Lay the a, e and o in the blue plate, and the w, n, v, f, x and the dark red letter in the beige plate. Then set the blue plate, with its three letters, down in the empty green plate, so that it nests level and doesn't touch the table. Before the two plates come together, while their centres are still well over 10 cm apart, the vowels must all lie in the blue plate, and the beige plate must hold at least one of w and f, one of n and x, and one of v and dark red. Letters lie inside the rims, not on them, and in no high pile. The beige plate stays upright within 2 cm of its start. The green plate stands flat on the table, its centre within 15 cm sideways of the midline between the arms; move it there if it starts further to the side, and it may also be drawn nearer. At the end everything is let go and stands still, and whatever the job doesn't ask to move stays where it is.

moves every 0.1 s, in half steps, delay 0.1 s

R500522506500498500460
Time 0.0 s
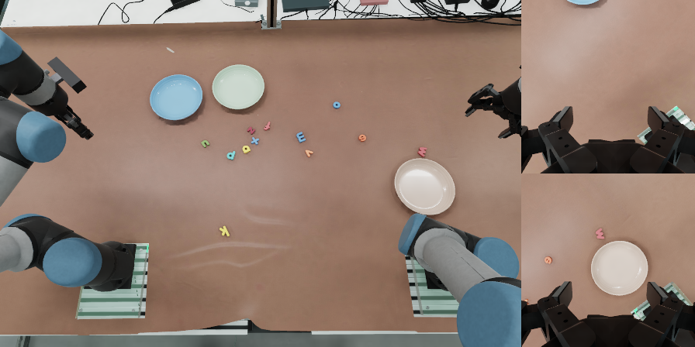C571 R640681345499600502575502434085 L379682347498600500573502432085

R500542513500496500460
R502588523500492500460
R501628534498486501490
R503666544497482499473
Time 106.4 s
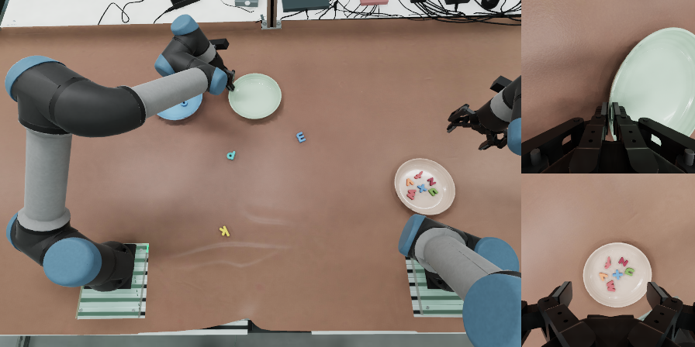C571 R640701344499600500581500442085 L468755425540590486585457469006

hold
hold
L500498500500500500518
L500498500500500500518
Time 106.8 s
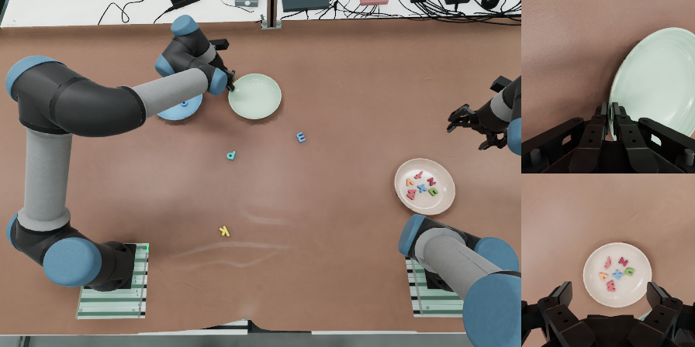C571 R640701344499600500581500442085 L468755425540590486585457469006

L496490501502502506518
L492484501505504513518
L471462497513508531512
L455436492522510545500
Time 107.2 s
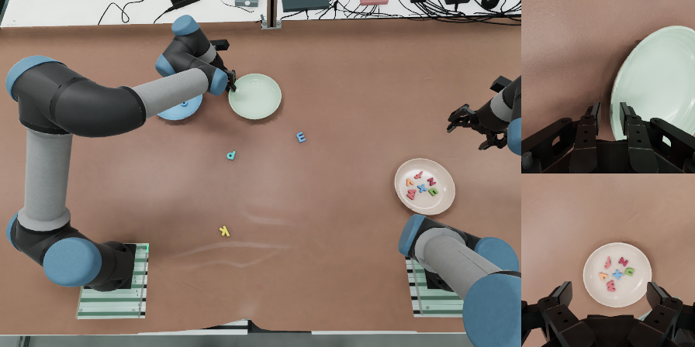C571 R640701344499600500581500442085 L468755425538591486586459469024

L425426462533514565506
L402422432540518579506
L385440402544520590506
L379454383546520596506
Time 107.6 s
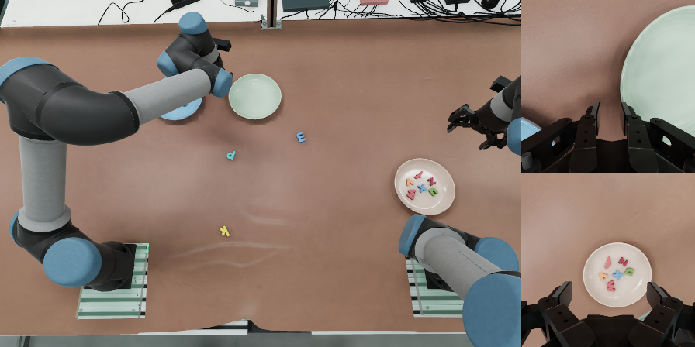C571 R640701344499600500581500442085 L458748419509600497591491460028

L387474389544520590500
L397488400541518581500
L420498428532514561500
L441506453523510543500
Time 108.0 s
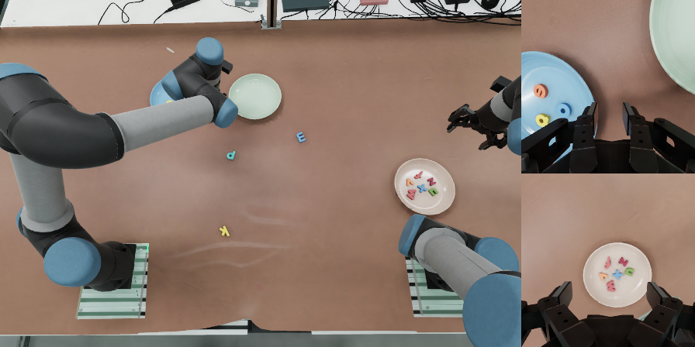C571 R640701344499600500581500442085 L445747406472595515583531454030

L464504475515506524500
L479500488508504512500
L490496495504502505500
L496494499
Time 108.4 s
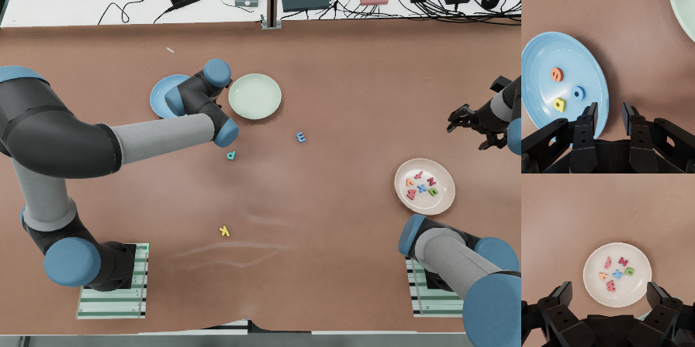C571 R640701344499600500581500442085 L440748403463591520578542454030

L500492500
L501490502
L501490502
L501492502
L500496500
